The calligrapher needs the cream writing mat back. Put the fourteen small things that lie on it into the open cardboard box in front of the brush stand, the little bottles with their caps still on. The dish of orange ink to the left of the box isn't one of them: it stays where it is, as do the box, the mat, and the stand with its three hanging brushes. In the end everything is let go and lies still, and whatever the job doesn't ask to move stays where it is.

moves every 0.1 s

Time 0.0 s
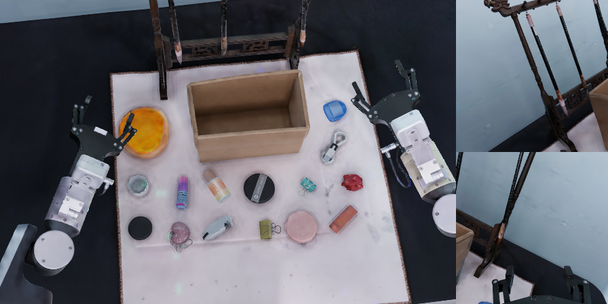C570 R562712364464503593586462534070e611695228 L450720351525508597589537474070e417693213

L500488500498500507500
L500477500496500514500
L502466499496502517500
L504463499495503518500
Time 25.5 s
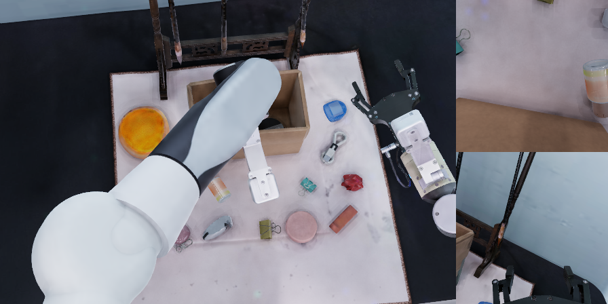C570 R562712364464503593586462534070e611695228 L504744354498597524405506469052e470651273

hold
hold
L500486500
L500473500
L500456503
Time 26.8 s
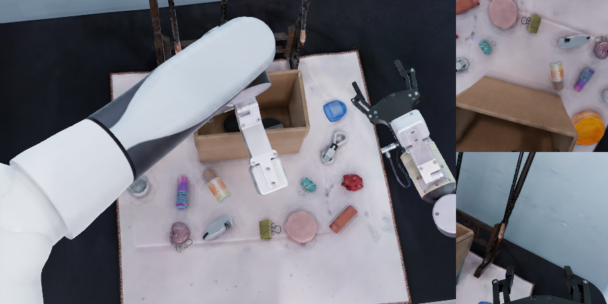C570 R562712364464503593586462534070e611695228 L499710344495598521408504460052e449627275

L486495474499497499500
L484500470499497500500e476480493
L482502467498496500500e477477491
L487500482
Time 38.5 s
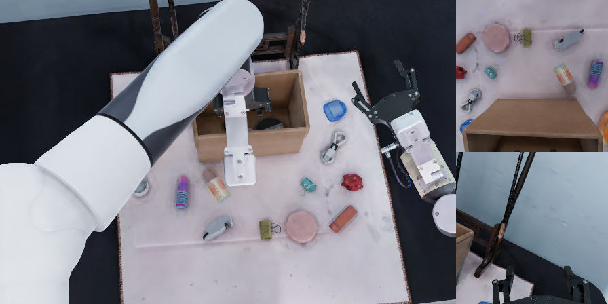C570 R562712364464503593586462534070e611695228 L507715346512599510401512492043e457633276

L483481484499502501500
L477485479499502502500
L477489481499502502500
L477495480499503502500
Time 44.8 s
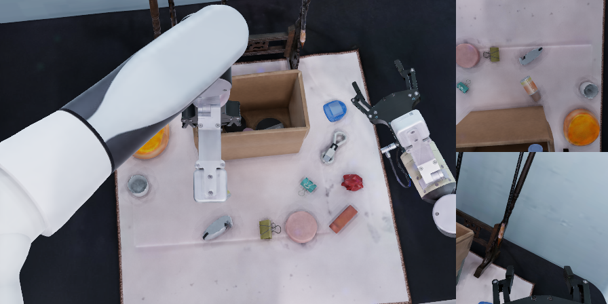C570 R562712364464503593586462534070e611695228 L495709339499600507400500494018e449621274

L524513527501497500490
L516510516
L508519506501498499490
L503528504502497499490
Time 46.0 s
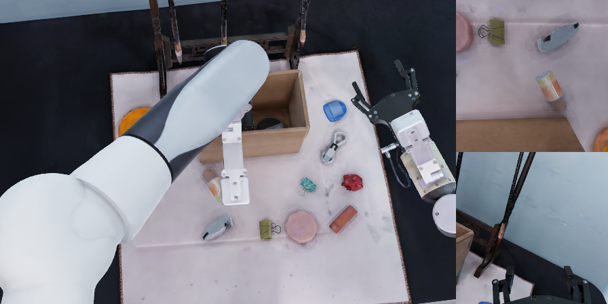C570 R562712364464503593586462534070e611695228 L500735345499599510401500489018e462642276

L501511500
L501508501
L501508501
L500508501
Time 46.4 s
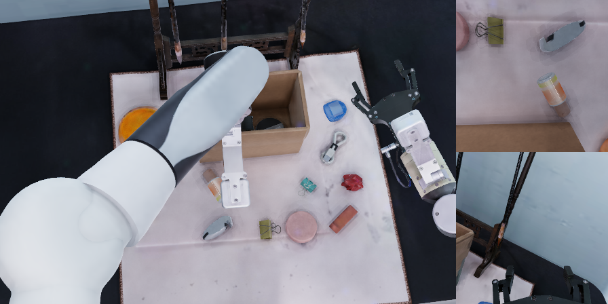C570 R562712364464503593586462534070e611695228 L500739345499599510401501489018e463645276

L500508501
L500507501
L501504501
Le499506499
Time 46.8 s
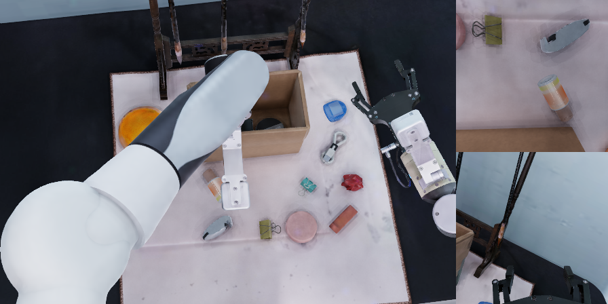C570 R562712364464503593586462534070e611695228 L500742345499599510401500489018e465647275

Le498504499
hold
hold
hold
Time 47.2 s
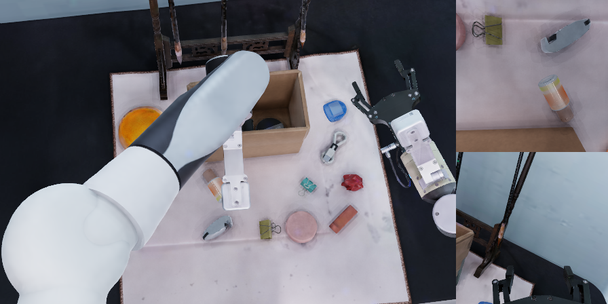C570 R562712364464503593586462534070e611695228 L500742344499599510401500489018e464648275

hold
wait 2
L499499500500500500514
L499498500500500500511
L500499500500500500509
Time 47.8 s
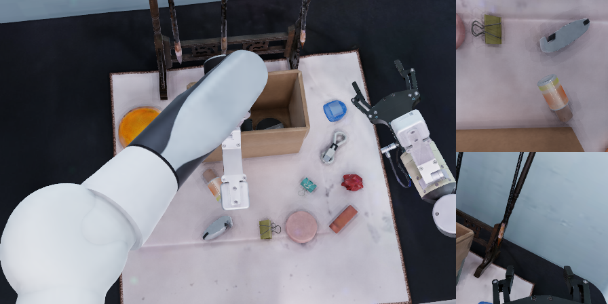C570 R562712364464503593586462534070e611695228 L500742344500600510401501489027e464648275

L501498500
L501498501
L501498500
hold
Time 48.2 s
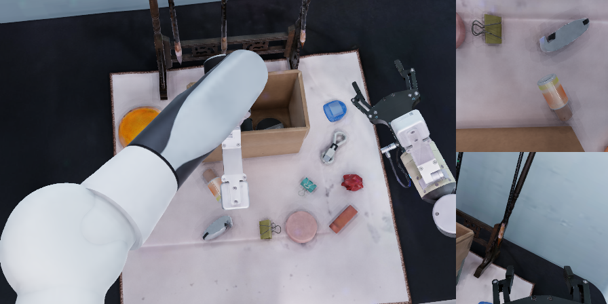C570 R562712364464503593586462534070e611695228 L500742345499599510401501489028e464647275

hold
hold
hold
L500487500
L500474500
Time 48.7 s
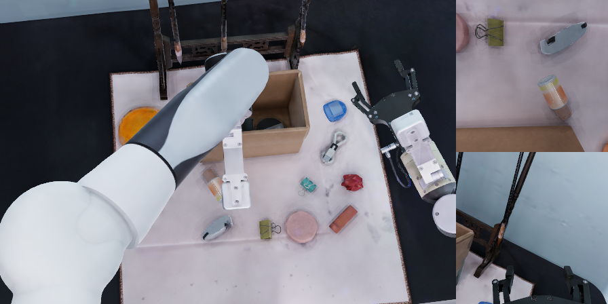C570 R562712364464503593586462534070e611695228 L500738344499600510401500489028e462645275

L500457503501499500500
L500448502
L500444501501495500500
L499446499501490500500
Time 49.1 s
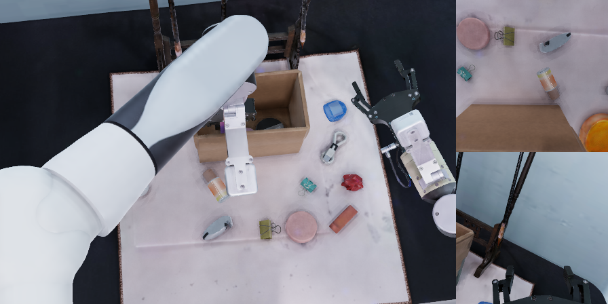C570 R562712364464503593586462534070e611695228 L500719344498600510402500482028e456634276

L498460491501491500500
L496473485501494500500
L493487475501494501500
L491494468501493501500e475473493
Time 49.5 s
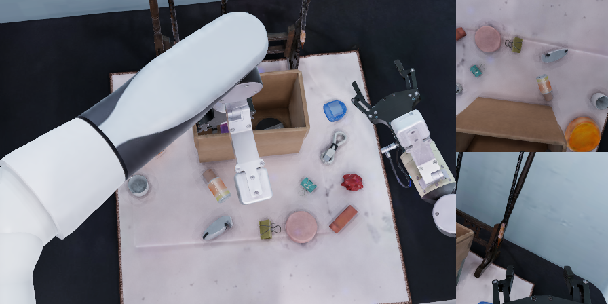C570 R562712364464503593586462534070e611695228 L499710336497599511404500471028e448626275

L493498473500495500500e484473493
L490506480501495501500
L492515478501494501500
L494527480500493501500
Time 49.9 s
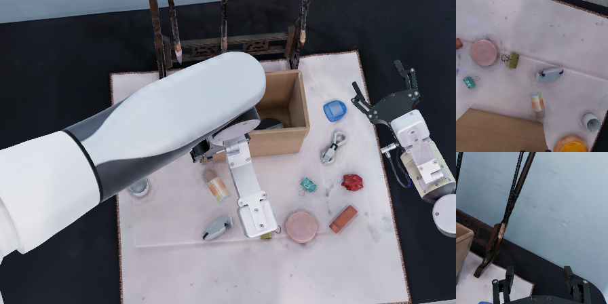C570 R562712364464503593586462534070e611695228 L497713327496599511407500462028e443620273

L496534487501493501500e504503501
L497537489500493501500e507505502
L497522492500497501500
L499518495500497500500
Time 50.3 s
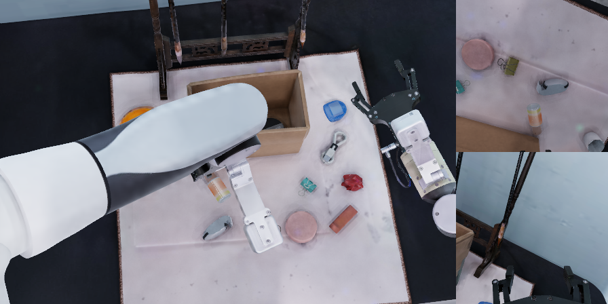C570 R562712364464503593586462534070e611695228 L496723324494599512411500455028e444622273

L499520497500496500500
L499522496499497501500
L500518497500497501500
L500515498
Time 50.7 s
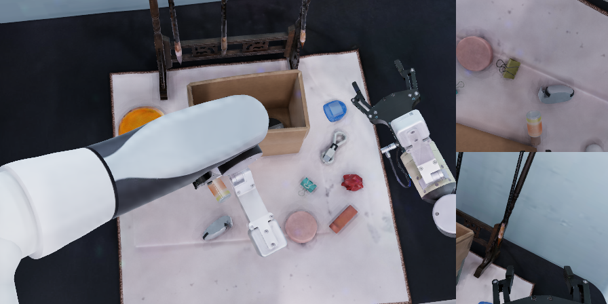C570 R562712364464503593586462534070e611695228 L496729323493599512413500450028e445625274

L500512498500499500500
L499511499500498500500
L499510499
L500511498
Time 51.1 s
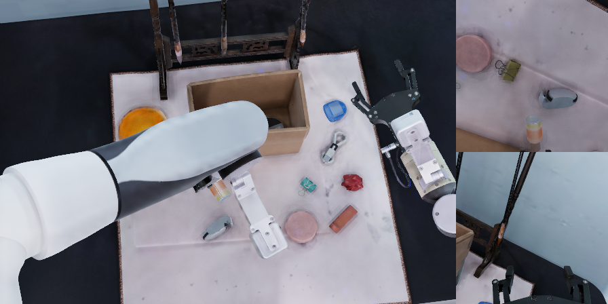C570 R562712364464503593586462534070e611695228 L496732323493599512414500449028e445627275

L500511498500499500500
L500508499
L500504499
L500503500
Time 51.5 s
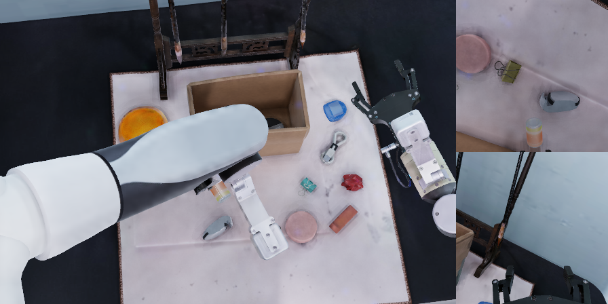C570 R562712364464503593586462534070e611695228 L496734323493599512415500448028e445628275

L500503499
L500503499
L500503499
hold
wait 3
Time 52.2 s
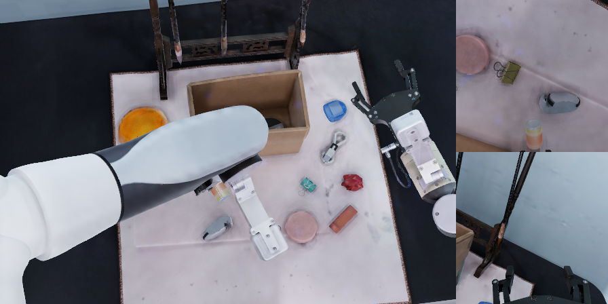C570 R562712364464503593586462534070e611695228 L496735322493599512415500448028e446629275

L500509500500501500521
L500516500500501500521
L499519498499501500515
L500513498
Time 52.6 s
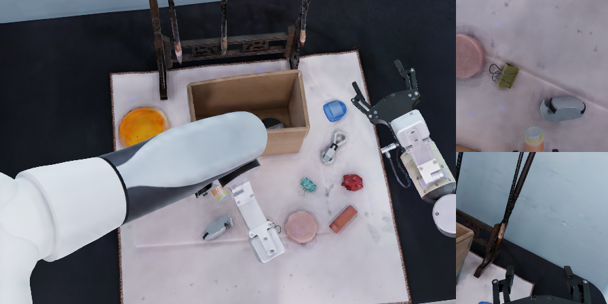C570 R562712364464503593586462534070e611695228 L496740322493599512414500449048e447632275

L500510499
L500509500
L499509499
L500508499
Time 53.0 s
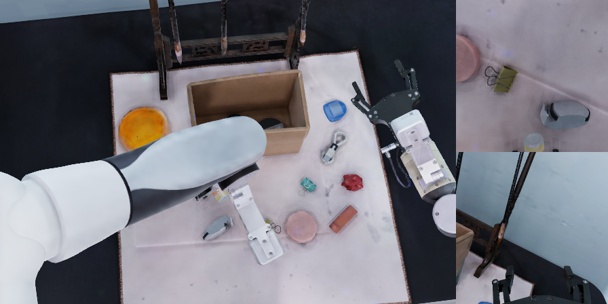C570 R562712364464503593586462534070e611695228 L496743322493599512414500449049e447634275

L500508500
L500508500e499511500
L500506499e498510500
L500503498
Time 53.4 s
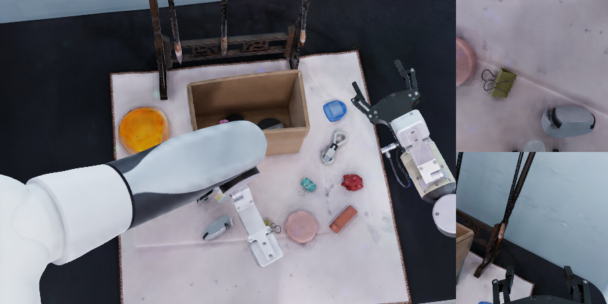C570 R562712364464503593586462534070e611695228 L496746322493599512414500449049e447637275

hold
hold
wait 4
L500500500500501501460
L500499500500501501460
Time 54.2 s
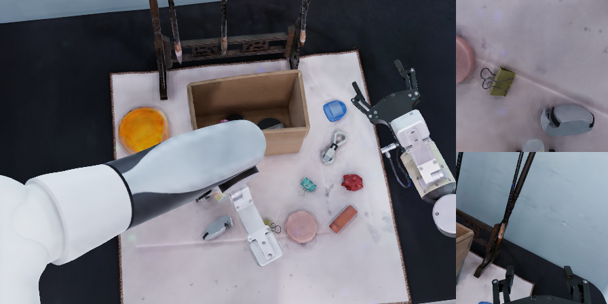C570 R562712364464503593586462534070e611695228 L495746322493599512414500449038e447637275

L501500500500501500463
L501500500500500500474
L500500500500500500475
L500500500500500500475
L500485500500501499490
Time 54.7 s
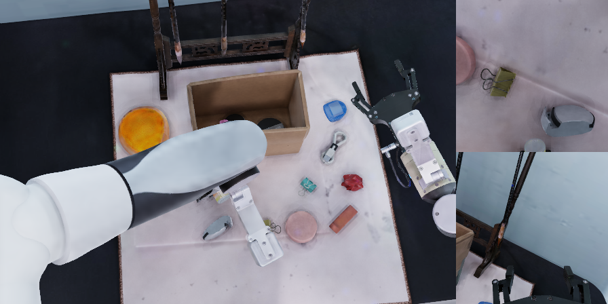C570 R562712364464503593586462534070e611695228 L496746322493599512414500450027e446636275

L501471500
L501452503501504494490
L502442502501508491490
L499437504501508490490
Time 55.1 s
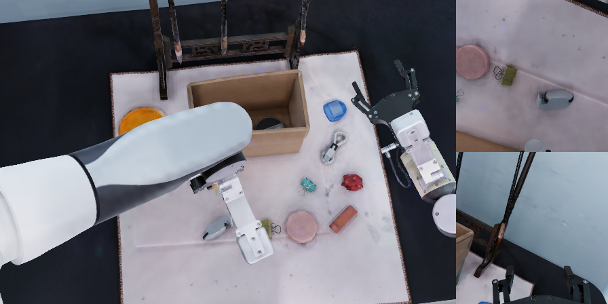C570 R562712364464503593586462534070e611695228 L496728321502599512410507457027e438627273

L501436503501509490490
L504448508502507491490
L509460512502505493490
L518475517501505494490
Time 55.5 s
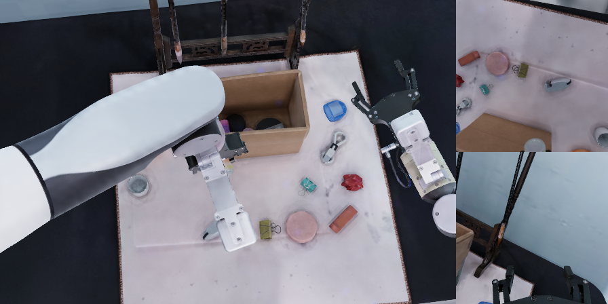C570 R562712364464503593586462534070e611695228 L499710324514598512408518466027e432619269

L523481524502505494490
L525487523502504494490
L526494522501504494490
L528499524501505494490
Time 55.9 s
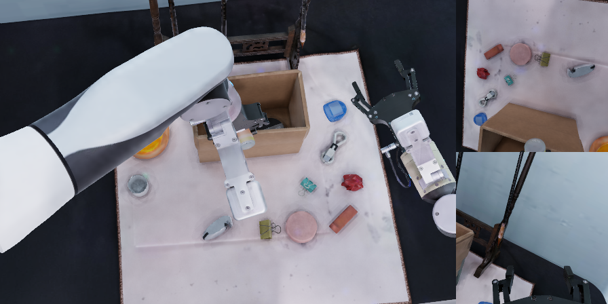C570 R562712364464503593586462534070e611695228 L508705334523596514407526473027e439621272

L529501525501506494490
L520502517501504496490
L520507516501503495490
L523511520502504494490
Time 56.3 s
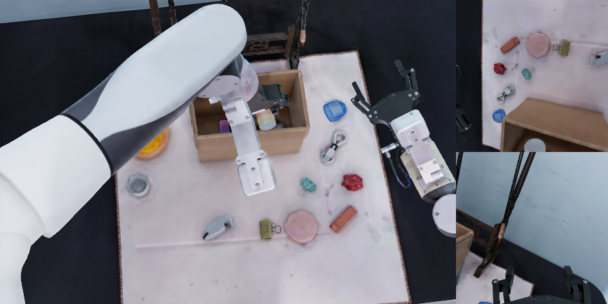C570 R562712364464503593586462534070e611695228 L516707343531594514408534480027e447626275

L522512518501504495490
L514519510501504495490
L509527506502504495490
L503536501501504495490
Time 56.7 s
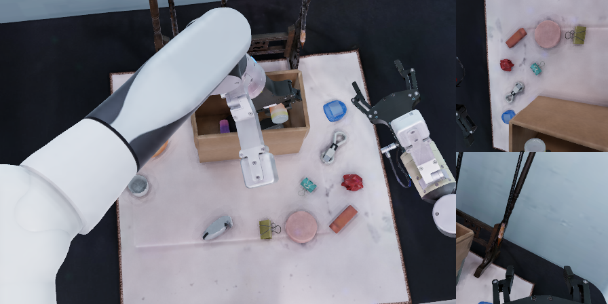C570 R562712364464503593586462534070e611695228 L522715348539591515410541487027e453634276

L501539499501504495490e500530499
L499538498501504496490e499530498
L500527498500502496490
L500522499
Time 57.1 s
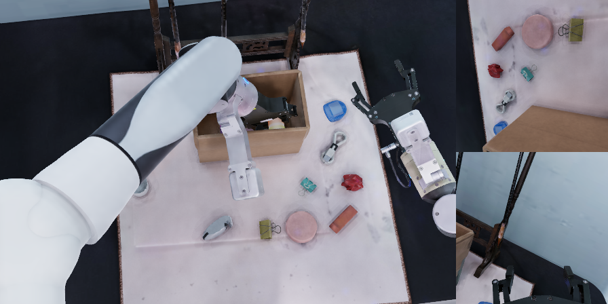C570 R562712364464503593586462534070e611695228 L522727348544588515411546492027e453643276

L500521499
L500521498
L500517499
L501513499
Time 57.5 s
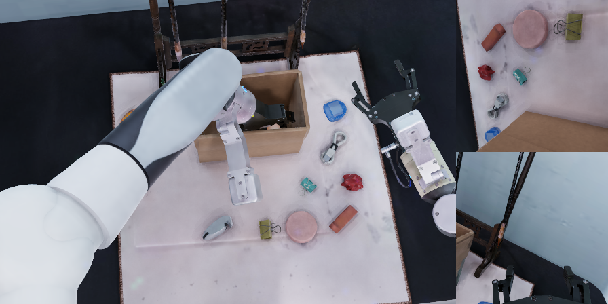C570 R562712364464503593586462534070e611695228 L522734348545588515412546492027e456647275

L501511499
L500509499
L500509499
L500508499
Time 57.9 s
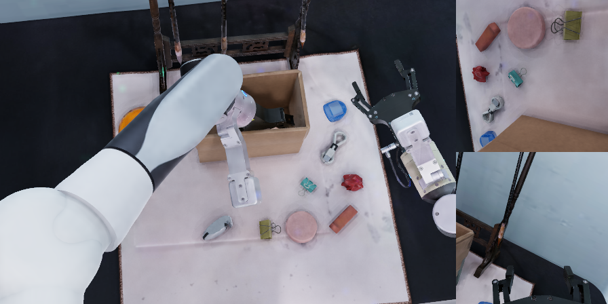C570 R562712364464503593586462534070e611695228 L522737348544588515412546492027e457649275

L500509499
L500506499e503509498
L501503499
hold
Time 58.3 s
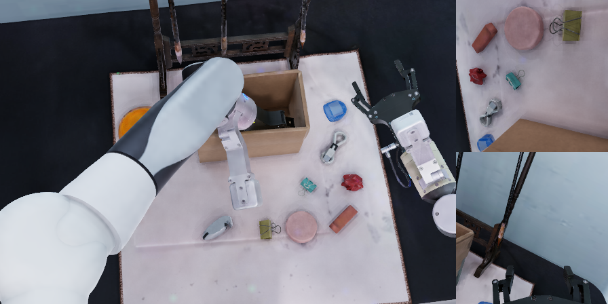C570 R562712364464503593586462534070e611695228 L522739347544588514411546492027e458651274

hold
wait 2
L499500500499500500514
L499500500500500500510
L501500500500500500508
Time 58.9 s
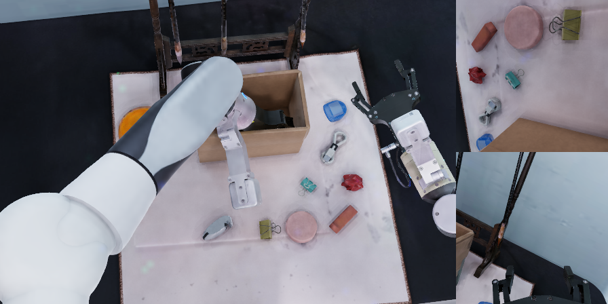C570 R562712364464503593586462534070e611695228 L522739348544588514412546492035e458652274

hold
hold
hold
hold
L500487500
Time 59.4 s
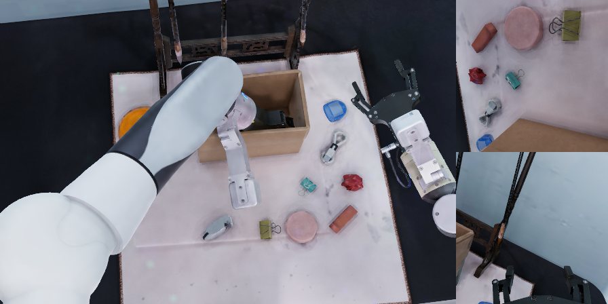C570 R562712364464503593586462534070e611695228 L522739347544589513411546492036e458651274

L500474500
L500455504501500500500
L499446504501500501500
L499442504502500504500
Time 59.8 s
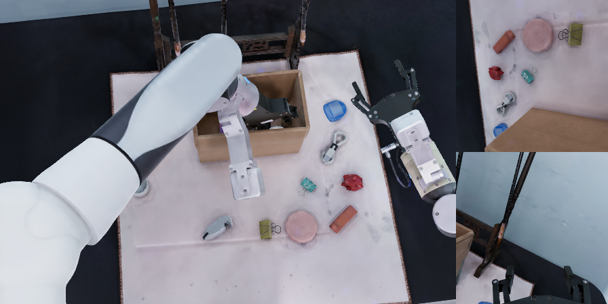C570 R562712364464503593586462534070e611695228 L521723347542590513410543491036e452643276

L499443504502500506500
L495456501502500505500
L489470498502500504500
L476483493501500505500e476491497
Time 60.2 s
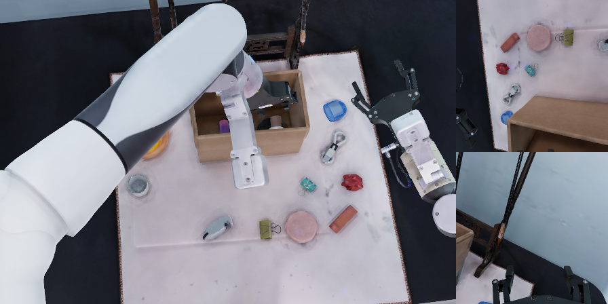C570 R562712364464503593586462534070e611695228 L518709345535593514407536491036e448633275

L469486491501500505500e470493495
L469489491500500504500
L467492491501500504500
L466495489501500505500
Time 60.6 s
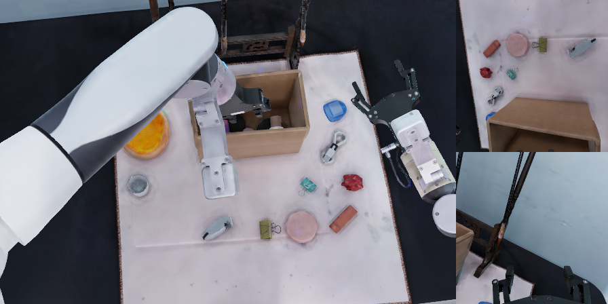C570 R562712364464503593586462534070e611695228 L506706340529595514405530492036e437631273

L463497489501500506500
L464499489501500505500
L463502490501499505500
L464504489500499505500
